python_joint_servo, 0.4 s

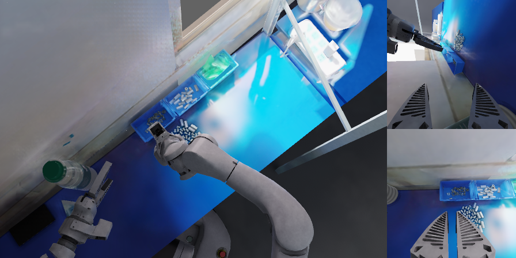R joints 44 -21 -93 -101 130 -59 -40, 446 129 142, 19 32 -93, 87 -50 1, 20. L joints 150 78 -2 -165 43 71 35, 281 255 150, 93 0 -37, -37 2 -93, 119. Camera 271 -54 1393, 20 8 -98, 38 -93 0
right.servo_j([0.768, -0.371, -1.629, -1.762, 2.263, -1.035, -0.701])
right.gripper.move(0.020)
left.servo_j([2.610, 1.360, -0.035, -2.888, 0.753, 1.247, 0.603])
left.gripper.move(0.119)

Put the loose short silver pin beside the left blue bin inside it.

right.servo_j([0.780, -0.440, -1.626, -1.842, 2.294, -1.021, -0.729])
right.gripper.move(0.022)
